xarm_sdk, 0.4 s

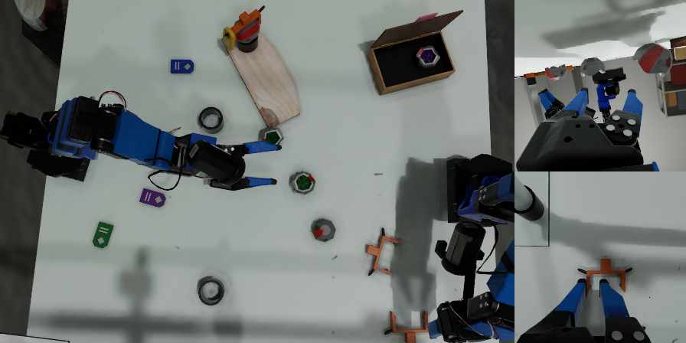R -211 -271 76, -35 6 -94, -13 99 11, 16. L -3 -5 51, -3 -96 -27, 98 -8 17, 45. Camera -118 1 722, 16 2 -99, 12 -99 0
right.set_servo_cartesian([-211.1, -270.9, 76.3, 173.3, -19.7, -170.5])
right.set_gripper_position(119)
left.set_servo_cartesian([-2.6, -4.6, 50.8, 147.7, 71.1, 54.4])
left.set_gripper_position(340)

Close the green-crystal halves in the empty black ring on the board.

right.set_servo_cartesian([-210.4, -271.0, 77.8, 172.9, -20.7, -170.4])
right.set_gripper_position(124)
left.set_servo_cartesian([22.6, 29.6, 50.4, 139.1, 57.0, 46.4])
left.set_gripper_position(348)
